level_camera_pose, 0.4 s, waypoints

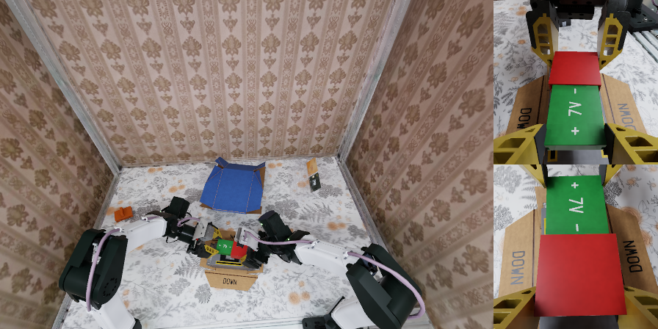R -12 809 327, -69 71 13, 20 0 98, 54. L -116 791 344, 88 46 -14, -15 -1 -99, 47. Camera 896, -1 74 67, 100 1 0
R497702332431571513520500598054 L471698336588546486485499401047

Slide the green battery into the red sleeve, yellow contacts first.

R497702332431571514520500598012 L471698337589543484482501402001
